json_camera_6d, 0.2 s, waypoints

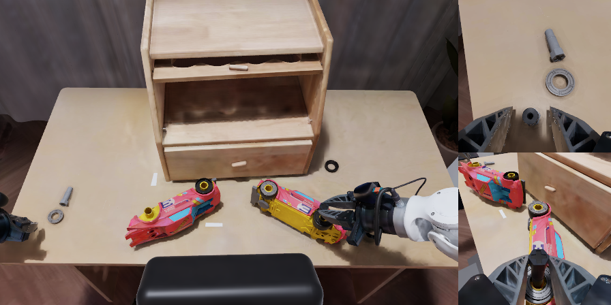R 217 125 779, -68 4 73, 50 -71 50, 20. L -498 176 874, 17 9 98, 94 28 -19, 37. Camera 853, 1 -58 -81
{"right": {"position": [0.217, 0.125, 0.779], "rotation": [-0.535, -0.705, -0.466, 0.496, -0.709, 0.501], "gripper": 0.020}, "left": {"position": [-0.498, 0.176, 0.874], "rotation": [0.289, -0.957, 0.042, 0.942, 0.276, -0.191], "gripper": 0.037}}

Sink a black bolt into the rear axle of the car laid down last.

{"right": {"position": [0.225, 0.133, 0.782], "rotation": [-0.470, -0.719, -0.512, 0.506, -0.695, 0.511], "gripper": 0.000}, "left": {"position": [-0.498, 0.175, 0.874], "rotation": [0.288, -0.957, 0.042, 0.942, 0.275, -0.191], "gripper": 0.036}}
